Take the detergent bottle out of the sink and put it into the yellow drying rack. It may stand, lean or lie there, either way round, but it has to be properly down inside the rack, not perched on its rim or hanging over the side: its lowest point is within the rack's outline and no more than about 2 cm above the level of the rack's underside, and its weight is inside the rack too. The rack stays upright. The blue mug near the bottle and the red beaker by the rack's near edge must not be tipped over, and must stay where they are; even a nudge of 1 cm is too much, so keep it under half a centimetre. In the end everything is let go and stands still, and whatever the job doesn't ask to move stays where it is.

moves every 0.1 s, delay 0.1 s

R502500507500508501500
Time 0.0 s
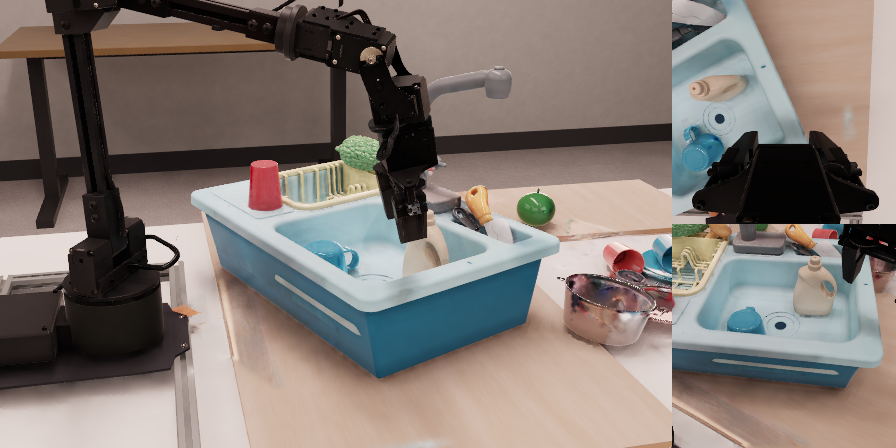C522 R518571430518598510481493598047

R504501512500517504500
R507501520500524505500
R509501527500528505500
R509501529500529506500
R509503529500529507500
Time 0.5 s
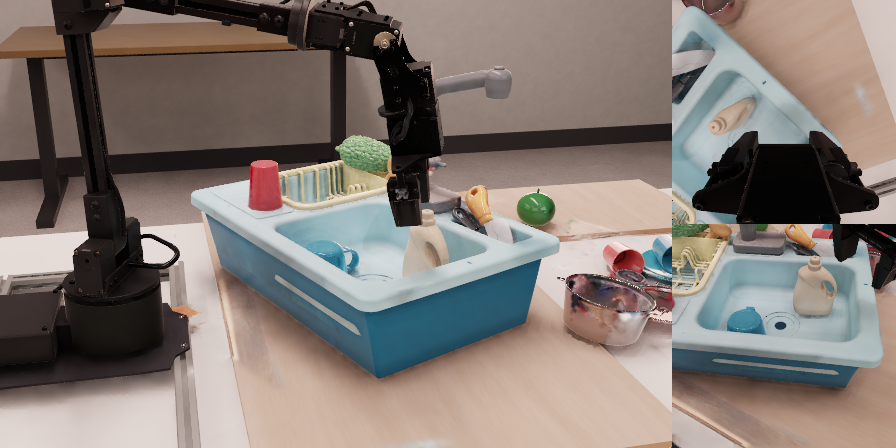C522 R520569437516599504526491596047

R510504529500529507500
R509504529500529508500
R509505526499526507500
R508506524499523506500
R505509517500518505500
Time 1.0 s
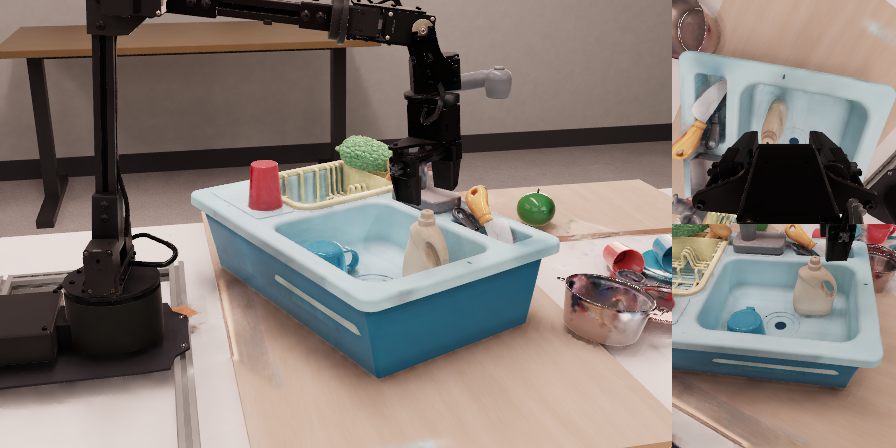C522 R525570451507600501574495567047

R503511510500513504500
R501508503499507503500
R500504501
R500502500
hold
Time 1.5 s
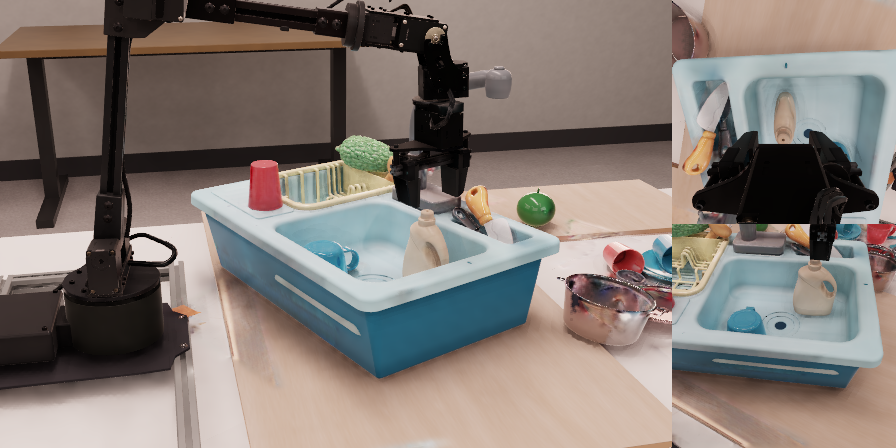C522 R526572455503600500583497555047

R500502499
R500502499
hold
hold
hold
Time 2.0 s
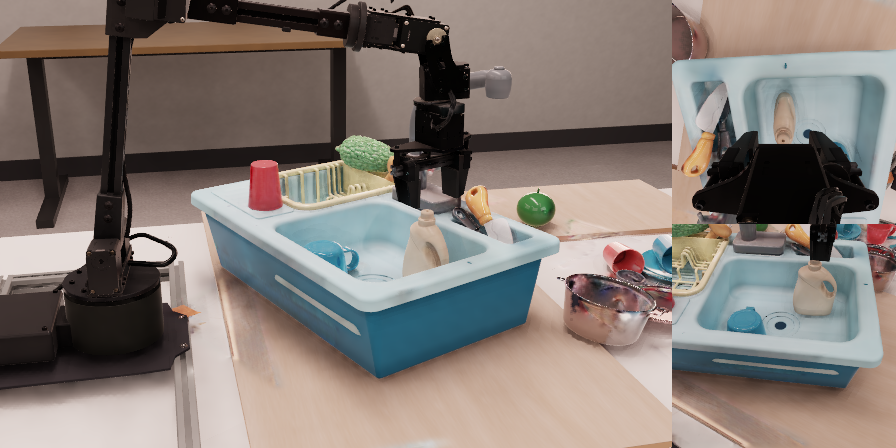C522 R526573455503600500584498555047

hold
R497512503
R495524506
R494528505
R495528502
R497522500
R497517499
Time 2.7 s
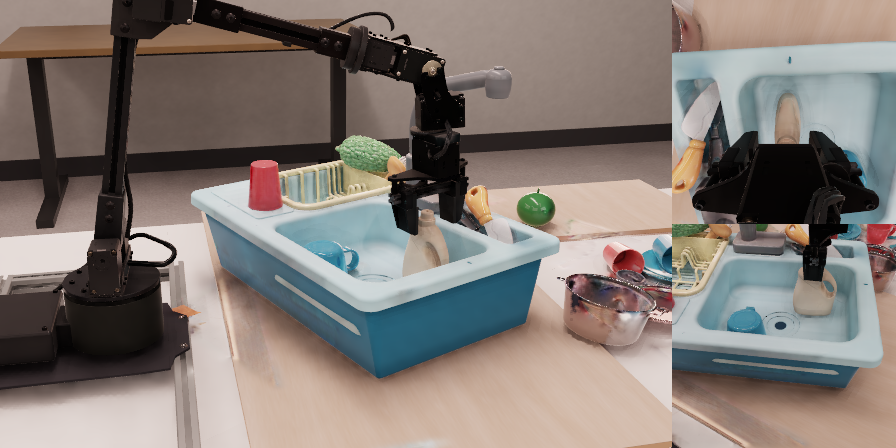C522 R526582457504600500584497555047

R498509499500500501460
R497504499500500501460
R498503499500500501468
R498503500500500501480
R498502499500500501480
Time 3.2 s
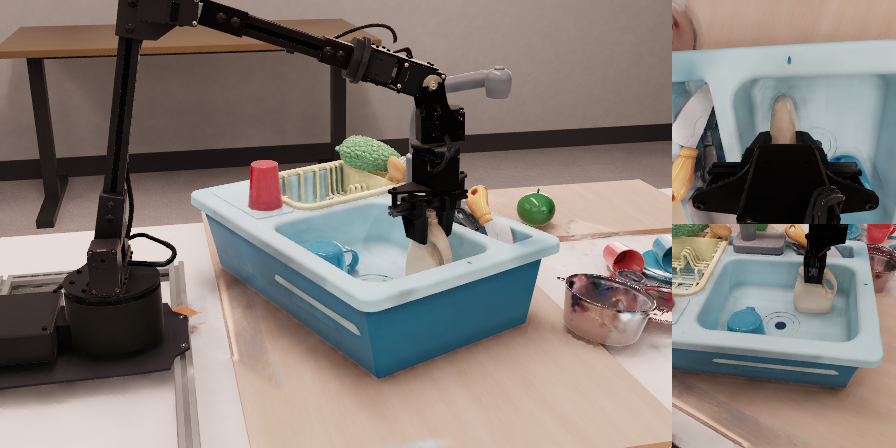C522 R526584457503600500584497555021

R497503500500500501480
R498502499
R498502499
R498502500
R499501500
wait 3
R499502500
hold
R499490500
R499480500
R500465502
R502452503
R501450509501500494490
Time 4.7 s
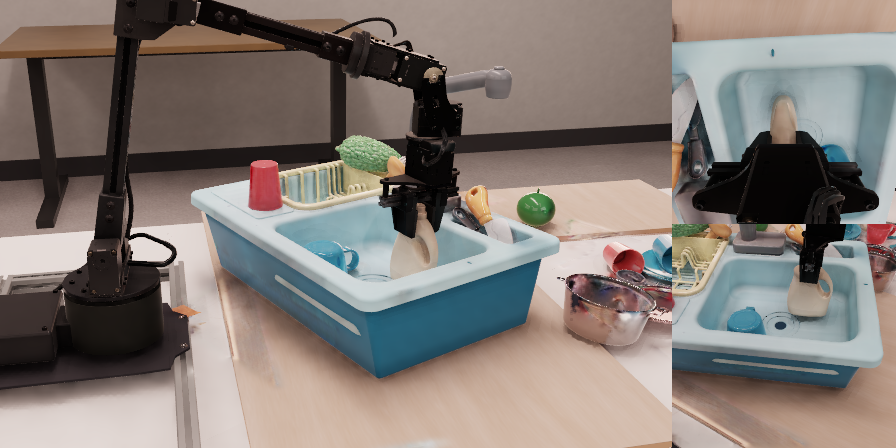C522 R523580456495600499584505554020

R496456513501500494490
R498472510501499495490
R503484505501499495490
R504490501501500496490
R503490501501500496490
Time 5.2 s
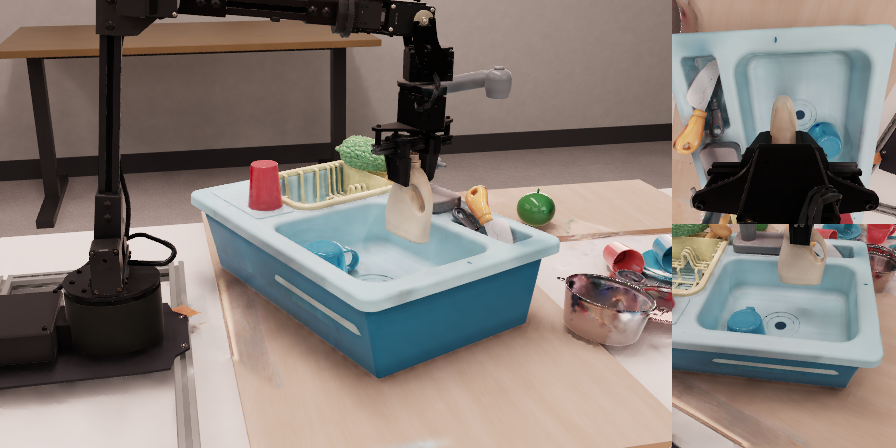C522 R521569459498600499584503555020

R503490501501500496490
R504490501501500497490
R503493501
R501496501
R500498500
hold
